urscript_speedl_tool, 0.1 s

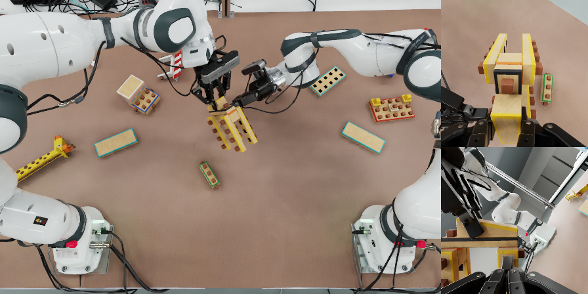R 23 855 463, -78 -13 -62, -44 82 38, 1. L -16 779 439, 25 87 -43, -76 -10 -64, 32. Camera 1038, -1 94 35, 100 1 0

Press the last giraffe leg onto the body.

speedl(in_tool([0.000, -0.002, 0.021, 0.00, 0.00, 0.00]), a=5) # right
rq_move(254) # right
speedl(in_tool([-0.001, -0.026, 0.002, 0.00, 0.00, 0.00]), a=5) # left
rq_move(254) # left
